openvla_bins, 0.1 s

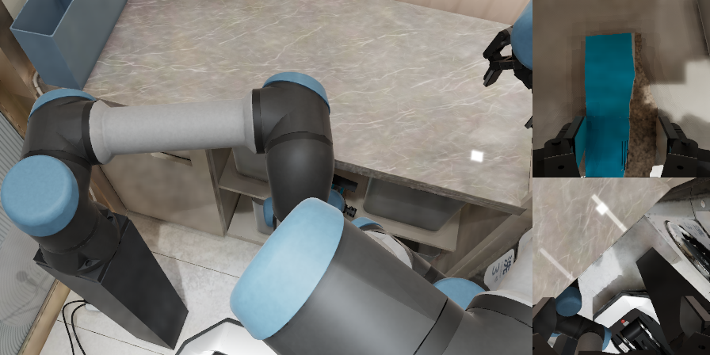R 377 -117 771, 0 47 88, 50 76 -41, 85. L 197 77 1456, 19 4 98, 91 37 -19, 48. Camera 947, 0 -46 -89

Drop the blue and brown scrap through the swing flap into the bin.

128 128 128 128 128 128 255 128 128 128 128 128 128 24
